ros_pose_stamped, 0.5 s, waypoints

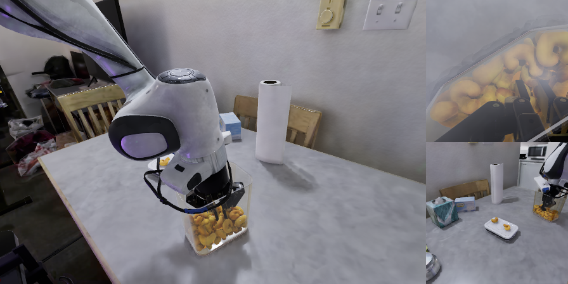R 555 -176 45, 19 -3 -98, 68 -72 15, 17. Camera 289 -425 440, 63 61 -48, 68 -73 -5
pose: {position: {x: 0.5554, y: -0.1764, z: 0.0451}, orientation: {x: 0.922, y: 0.374, z: 0.084, w: 0.049}}
gripper: {position: 0.0167}

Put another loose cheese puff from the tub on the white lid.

pose: {position: {x: 0.5549, y: -0.1766, z: 0.0455}, orientation: {x: 0.922, y: 0.375, z: 0.083, w: 0.048}}
gripper: {position: 0.0113}
